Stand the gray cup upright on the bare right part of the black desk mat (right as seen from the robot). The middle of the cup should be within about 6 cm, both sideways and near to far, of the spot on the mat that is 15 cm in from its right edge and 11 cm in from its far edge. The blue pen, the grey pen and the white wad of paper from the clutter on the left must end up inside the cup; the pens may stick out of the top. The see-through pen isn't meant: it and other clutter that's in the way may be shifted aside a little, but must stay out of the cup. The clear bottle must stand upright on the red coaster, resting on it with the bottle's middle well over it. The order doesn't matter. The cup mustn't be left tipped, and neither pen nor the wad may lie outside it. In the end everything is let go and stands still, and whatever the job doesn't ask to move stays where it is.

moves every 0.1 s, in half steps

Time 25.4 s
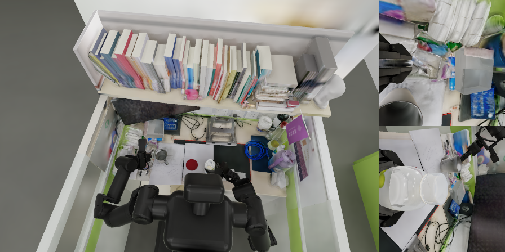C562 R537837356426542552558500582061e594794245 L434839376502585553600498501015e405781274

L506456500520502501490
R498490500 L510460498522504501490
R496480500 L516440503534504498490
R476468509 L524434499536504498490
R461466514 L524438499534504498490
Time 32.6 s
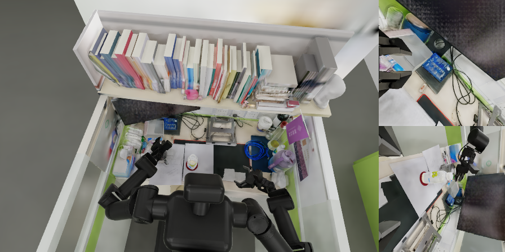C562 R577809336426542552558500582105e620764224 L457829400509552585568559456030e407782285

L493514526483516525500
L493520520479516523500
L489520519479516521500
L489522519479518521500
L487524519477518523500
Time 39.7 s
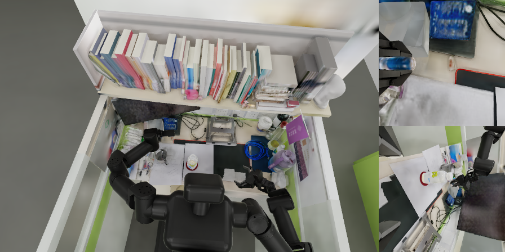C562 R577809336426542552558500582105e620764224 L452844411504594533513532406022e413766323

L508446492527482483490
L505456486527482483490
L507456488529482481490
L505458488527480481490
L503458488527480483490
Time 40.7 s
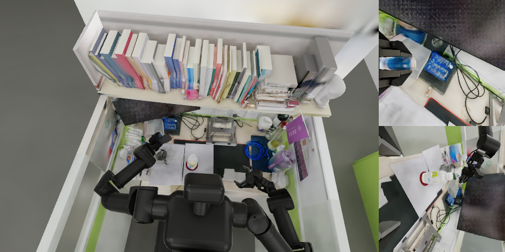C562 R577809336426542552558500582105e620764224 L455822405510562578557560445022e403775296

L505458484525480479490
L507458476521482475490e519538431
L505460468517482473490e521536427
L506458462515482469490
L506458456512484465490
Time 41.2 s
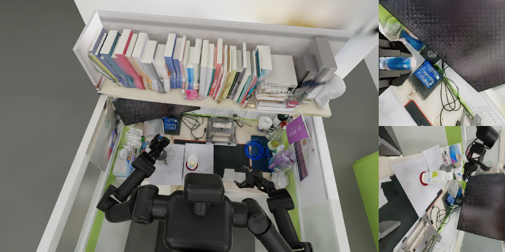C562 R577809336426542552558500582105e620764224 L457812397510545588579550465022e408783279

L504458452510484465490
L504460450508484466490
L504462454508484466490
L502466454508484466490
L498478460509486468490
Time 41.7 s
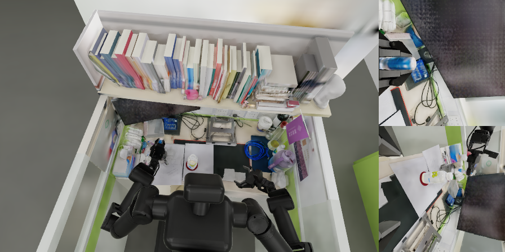C562 R577809336426542552558500582105e620764224 L460803385512535593595524479022e416788260

L497490470507488474490
L495496476505490482490
L495496486504494490490
L494500490504494490490
L496500492503494488490
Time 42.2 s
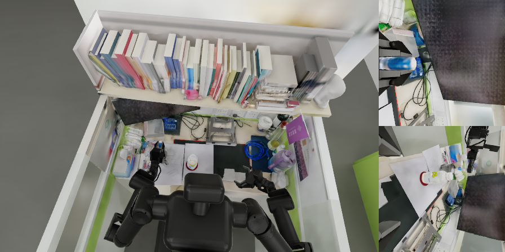C562 R577809336426542552558500582105e620764224 L460802381511529595599510486022e422788249

L496506490501494488490
L494504490504494490490
L494504492502496492490
L496506492502496494490
L494502494504494492490
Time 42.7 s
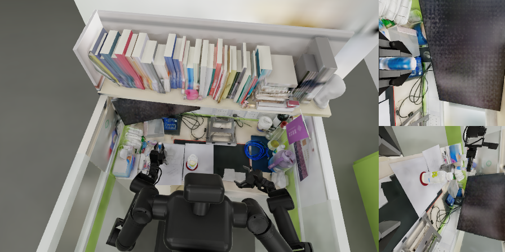C562 R577809336426542552558500582105e620764224 L459803379510526596599501490022e426788245

L496504494
hold
hold
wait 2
L498506502
L498516502
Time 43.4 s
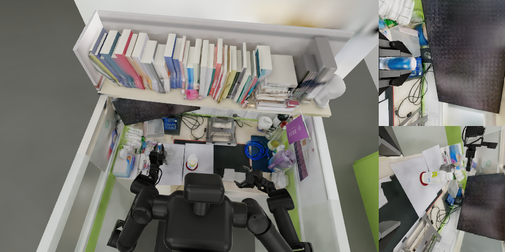C562 R577809336426542552558500582105e620764224 L459804378509525596600499491022e427788244

L496538500
L494554500
L494570500
L494574500
L496548502
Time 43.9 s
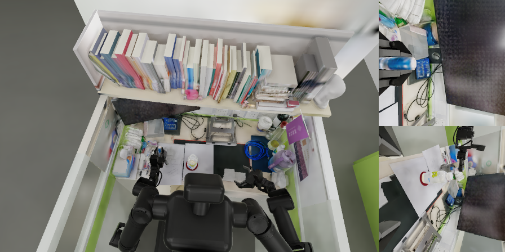C562 R577809336426542552558500582105e620764224 L458818378509526596600499491022e429789244

L498540502
L498544504
L498544500e497504512
L498532502e491502512
L500518502
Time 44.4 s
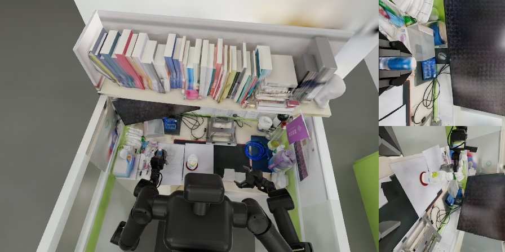C562 R577809336426542552558500582105e620764224 L457828378509526596600499491022e429790246

L500512502
L498504502500500502515
L498500502500500502515
L500498502500500502512
hold
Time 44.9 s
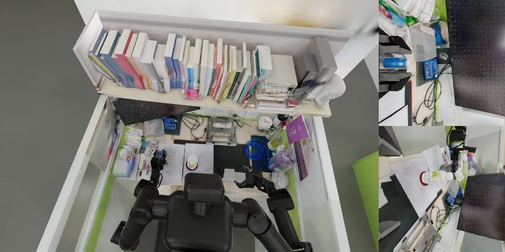C562 R577809336426542552558500582105e620764224 L457829378509526596600500491035e429790246

L500496504
hold
hold
L500488498500500500505
L500478494500500500505
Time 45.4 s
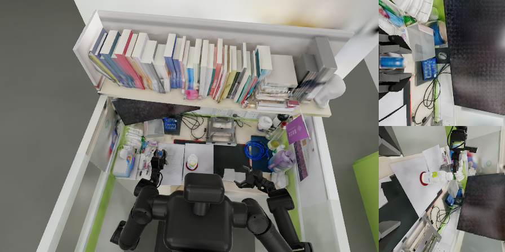C562 R577809336426542552558500582105e620764224 L458827378509526596600500491038e429790246

L494466490496498498510
L489462488490496498508
L482466493484492499508
L478476495478488497500
L474486501472486495500
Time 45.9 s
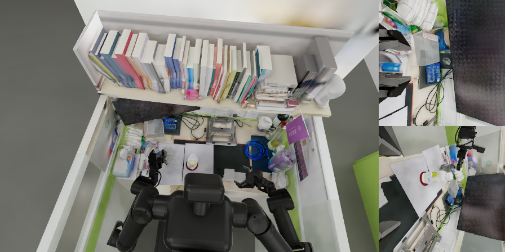C562 R577809336426542552558500582105e620764224 L454822376503542591600497498049e427788245

L470494507470486493500
L468494511472484495500
L467494512472482495500
L471494513472484493500
L467494516472484495500e528534589
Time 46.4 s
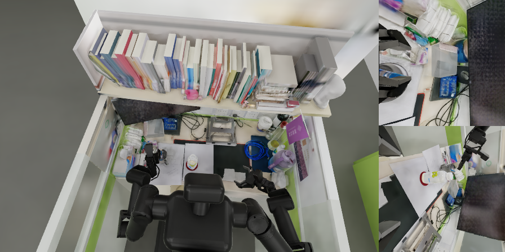C562 R577809336426542552558500582105e620764224 L446823376493567574599495514049e434796260

L467496516470482495500e531530599
L467500514470482493500
L469498515472482491500
L469500515472482491500
L475502517472482491500e382460550
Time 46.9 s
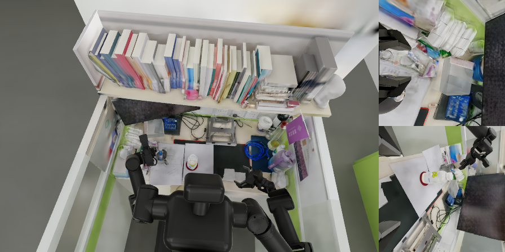C562 R577809336426542552558500582105e620764224 L439823379488585551595495531049e441800285

L470512509466484494500e271406519
L472534491460484496500e297392521
L477548485462480496500e369406534
L488550491470478493500
L500550498477476487500
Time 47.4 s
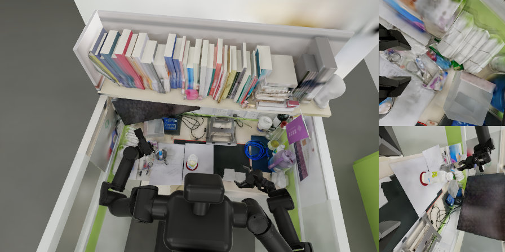C562 R577809336426542552558500582105e620764224 L434831379489597523587498549049e409783291

L504552500479472485500
L504552500479470485500e501492524
L506554500481472487500e503496524
L506548500483478489500
L508536498488484491500
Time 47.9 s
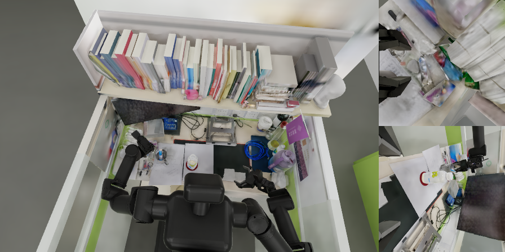C562 R577809336426542552558500582105e620764224 L435843379497600505573498569049e410782297

L508528500492486492500
L508526500492488494500e491484516
L510524500492490494500e483478519
L500518500494494498500
L504516500496496498500
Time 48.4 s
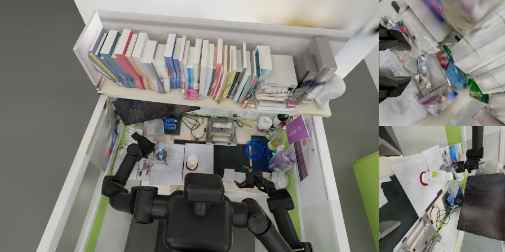C562 R577809336426542552558500582105e620764224 L436849378501600499566500575049e410781300

L504510500498496498500
L506508500498496496500e482480511
L506510500e479474513
L498510498498498500500
L506512498496496498500
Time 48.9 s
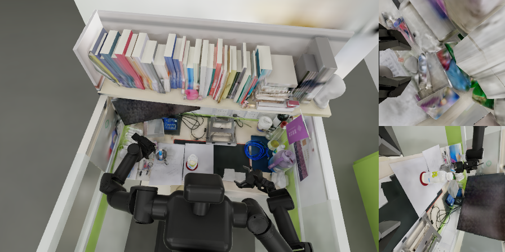C562 R577809336426542552558500582105e620764224 L437851378503600497564500577049e408778302

L504508500
L504504500e490488508
Le488486507
hold
L504500502
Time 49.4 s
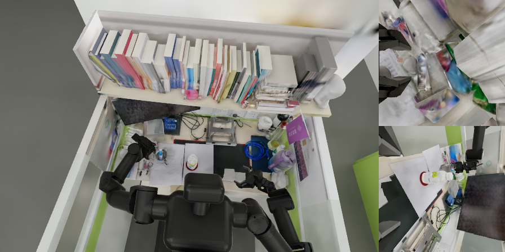C562 R577809336426542552558500582105e620764224 L438852378503600496563501577049e407777303

hold
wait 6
L500504500
L502508500
L502510500
L502508500e490486506
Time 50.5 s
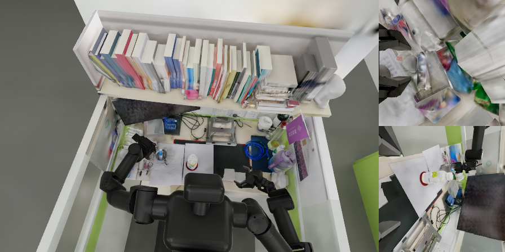C562 R577809336426542552558500582105e620764224 L439854378504600496563500578049e408777303

L500508500e488482509
L496508500
L500510500
L500508500
L500510500
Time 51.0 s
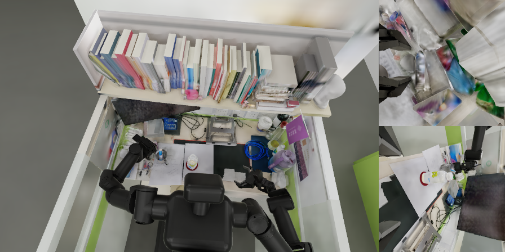C562 R577809336426542552558500582105e620764224 L438856378504600496563500578049e407775305

L500510500e494490506
L500508500e492488506
L494506500
L496510500
L498508498
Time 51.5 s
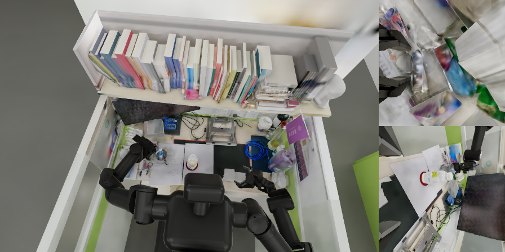C562 R577809336426542552558500582105e620764224 L438858379504600497563500578049e407774306

L500506500
L500508500
L500506498e494492504
L500500500
L500500500500500500500
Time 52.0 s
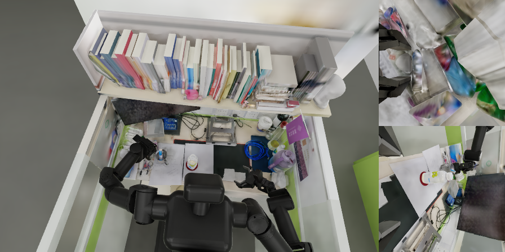C562 R577809336426542552558500582105e620764224 L439858379504600497563500578050e406773307

hold
hold
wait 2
L500500498500500500488
L500498498500500500488
L498500498500500500460
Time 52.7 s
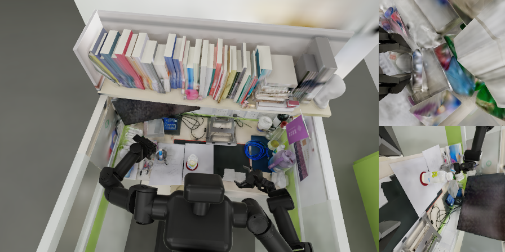C562 R577809336426542552558500582105e620764224 L439858380504600498563499578038e406773307

L500502498500500500460
L500502498498500500465
L500502498498500500465
L500498498500500502466e492488504
L500492498e490484504
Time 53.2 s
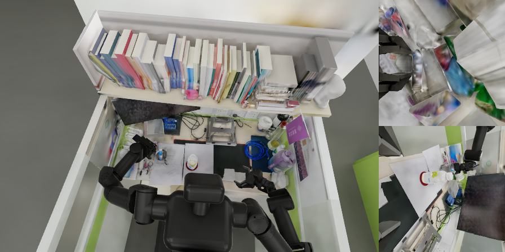C562 R577809336426542552558500582105e620764224 L438858379504600497562500578035e405772307

L498480498504504506490
L496470502508506510490
L490460502515508517490
L488454503519510521490
L492450500523514523490
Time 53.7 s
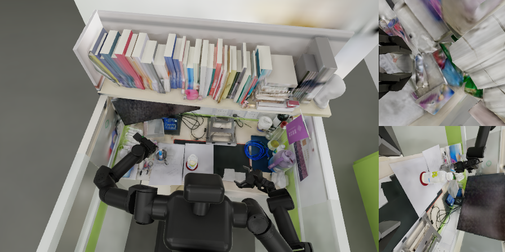C562 R577809336426542552558500582105e620764224 L436848380490599510567499574035e400768304

L494452500523514525490
L502454494523516523490
L506456494525518521490
L508458492525518519490
L514458491525518519490
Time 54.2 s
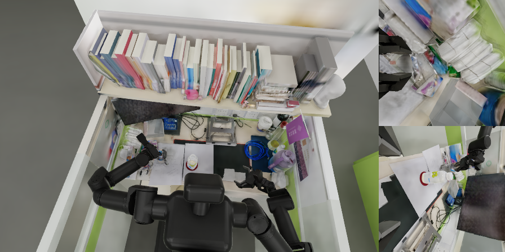C562 R577809336426542552558500582105e620764224 L436836380474590536578497563035e395763299

L514458491525518519490
L516460491525520517490
L514458489525520519490
L514460489525518519490
L518466489521520515490
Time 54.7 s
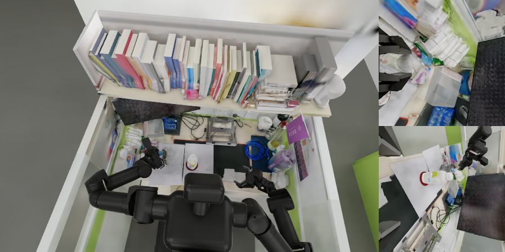C562 R577809336426542552558500582105e620764224 L439825379468572561588498548035e392759296

L522470489517522513490
L532480489510528508490
L539492484502532504490
L543500482496534502490
L551504484494536498490
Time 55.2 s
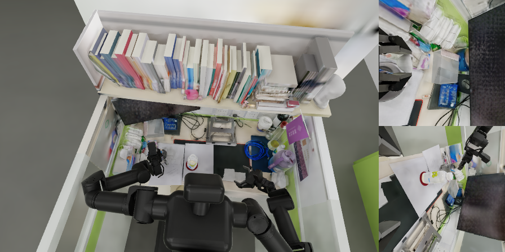C562 R577809336426542552558500582105e620764224 L449822376484569571598500522035e390755294

L547510486494532498490
L539514488494528500490
L526510493496518500490
L514512499498510500490
L510518500500508500490
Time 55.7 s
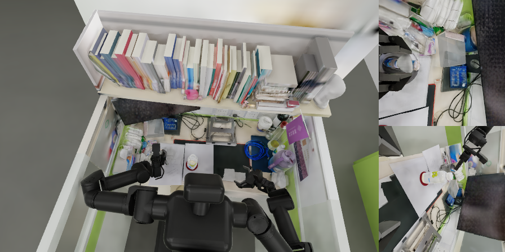C562 R577809336426542552558500582105e620764224 L457826373498572570600500503035e390754294

L508518500500506500490
L508518498498504500490
L506512500
L504510500
L502510500
